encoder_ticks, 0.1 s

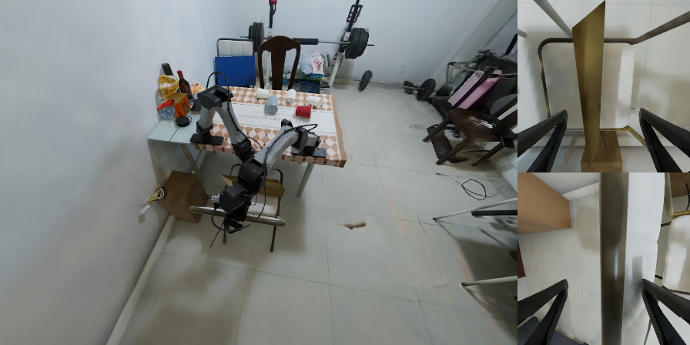R joints 149 145 137 -57 5 61, -498 6 84, -32 29 -90, 94 0 -34, 98. L joints -121 120 57 -14 -8 -32, -170 -15 -80, 1 -25 -97, -100 -2 0, 98. Camera -718 -129 737, 58 9 -81, 16 -99 0
3742,3693,3610,1394,2100,2743,98,668,3417,2693,1884,1958,1688,98

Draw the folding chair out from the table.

3743,3694,3599,1408,2079,2740,98,673,3423,2701,1881,1960,1691,98
